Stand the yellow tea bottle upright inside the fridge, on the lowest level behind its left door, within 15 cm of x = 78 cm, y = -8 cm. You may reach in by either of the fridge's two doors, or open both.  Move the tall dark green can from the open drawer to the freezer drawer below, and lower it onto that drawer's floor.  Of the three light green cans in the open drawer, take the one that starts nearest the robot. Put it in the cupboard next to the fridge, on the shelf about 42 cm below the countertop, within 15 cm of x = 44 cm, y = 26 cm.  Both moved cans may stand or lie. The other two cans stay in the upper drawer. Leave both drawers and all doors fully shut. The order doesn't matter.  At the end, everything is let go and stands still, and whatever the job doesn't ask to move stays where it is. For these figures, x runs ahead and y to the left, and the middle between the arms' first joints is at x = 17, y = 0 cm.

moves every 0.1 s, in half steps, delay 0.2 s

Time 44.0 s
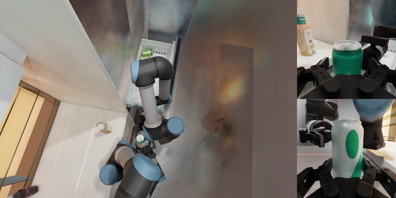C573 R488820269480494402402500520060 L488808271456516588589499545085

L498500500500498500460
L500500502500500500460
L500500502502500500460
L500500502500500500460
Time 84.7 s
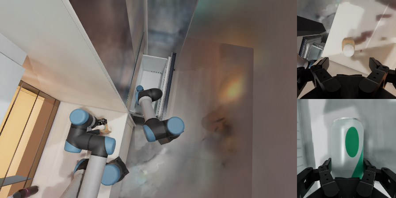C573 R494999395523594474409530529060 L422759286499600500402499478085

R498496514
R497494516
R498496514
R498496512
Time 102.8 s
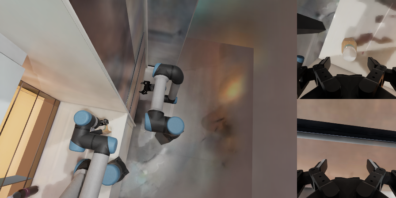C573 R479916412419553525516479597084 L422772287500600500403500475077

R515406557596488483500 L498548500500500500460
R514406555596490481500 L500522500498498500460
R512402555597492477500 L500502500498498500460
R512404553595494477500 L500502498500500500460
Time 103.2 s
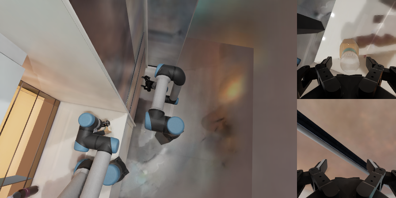C573 R483899423420537547505425567084 L422783287500600501403500475065

R510402550595496475500 L498500500500500500460
R509400548595498475500 L498500500500500500463
R507400546595502473500 L500500500500500500463
R507400544594504472500 L500500500500500500463
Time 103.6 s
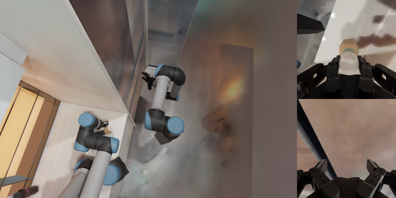C573 R485880433422515560489401511084 L422784287500600500403500475037

R507396544595508473500 L500480500
R505392543595508475500 L500462500
R504392541595512475500 L500446502
R502390539595514477500 L500444502
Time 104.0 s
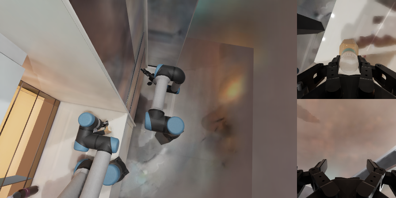C573 R486862441424490564472416454084 L422782287500600500403500475037

R499394534595518479500 L499462504
R495398532590520482500 L500480502
R497436520556514489500 L500496502
R500468510523506496500 L500496502
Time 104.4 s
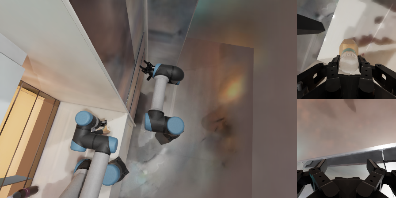C573 R485844447426464557456461419084 L422774287500600500403500475037

R502494502 L501496504
R502494502 L501496504
R502494502 L500496502
R502494502 L500498502
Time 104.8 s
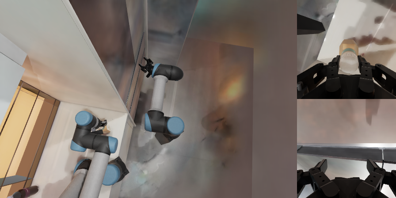C573 R485839448427457554452476416084 L422774287500600500403500475037

R502494502
R502494502
R502494502
R502496502
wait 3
R493498503
R485498506
R479498505
R479500505
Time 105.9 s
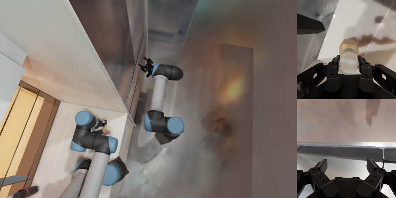C573 R484838449427457554452476416084 L422774287500600500403500475037

R484502501
R481502503
R482504501
R479504503
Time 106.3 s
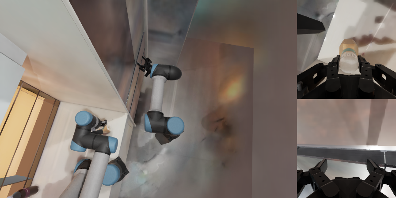C573 R481837450427457553452477416084 L422774287500600500403500475037

R482506501
R484506501
R488508498
R490506498
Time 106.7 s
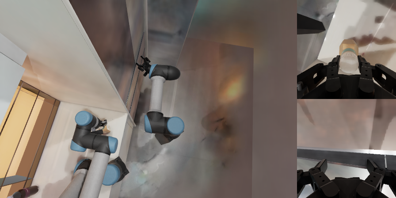C573 R478836451427457553452477416084 L422774287500600500403500475037

R488506498
R488504500
R490504500
R490504498
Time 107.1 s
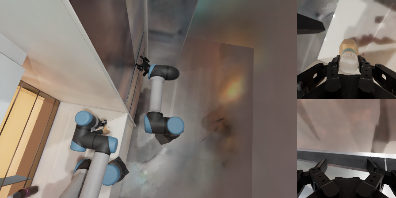C573 R476836451427457553452477416084 L422774287500600500403500475037

R490504498
R494504499
R494502501
R494500501
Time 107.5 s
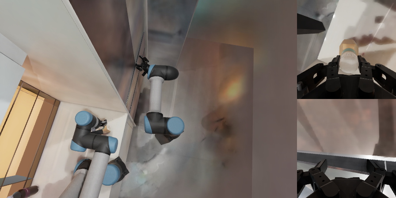C573 R475836451427457553452477416084 L422774287500600500403500475037

R492498501
R492496501
R492494501
R494494501
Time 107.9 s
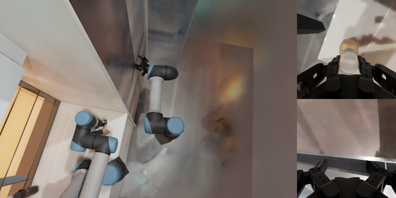C573 R474836451427457554452476416084 L422774287500600500403500475037

R496494501
R496494501
R498494502
R498496500
